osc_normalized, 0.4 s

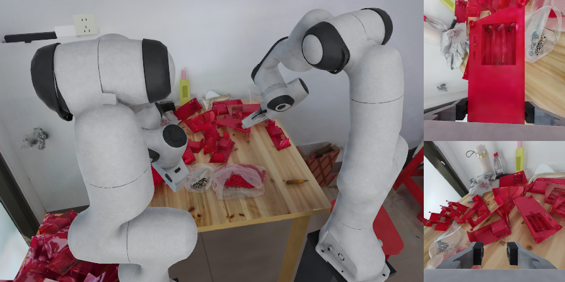R 533 -214 142, 39 55 -73, 55 -78 -29, 31. L 388 193 138, 49 15 -86, -76 -42 -50, 73. Camera -414 284 887, 74 -27 -62, -34 -94 0

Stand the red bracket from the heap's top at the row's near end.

[0.121, 0.057, -0.100, -0.106, -0.094, -0.014, 0.34, -0.096, 0.172, -0.131, 0.143, -0.148, -0.164, -0.72]
